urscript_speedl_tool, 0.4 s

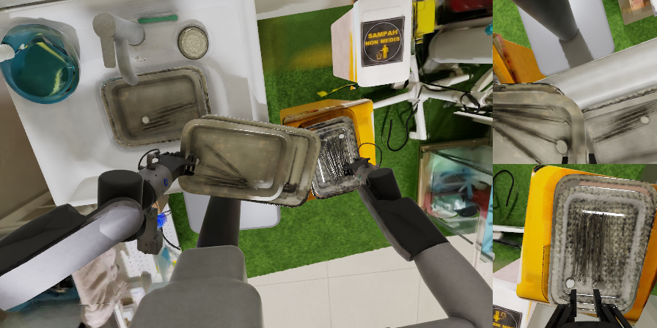R 338 888 -303, 3 100 -8, -92 0 -38, 21. L -149 626 -201, 12 99 -2, -98 12 17, 26. Camera 747, -1 94 -33, 100 1 0

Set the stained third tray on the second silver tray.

speedl(in_tool([0.000, 0.000, 0.000, 0.00, 0.00, 0.00]), a=5) # right
rq_move(182) # right
speedl(in_tool([0.001, -0.007, 0.014, 0.96, 0.01, 0.01]), a=5) # left
rq_move(156) # left
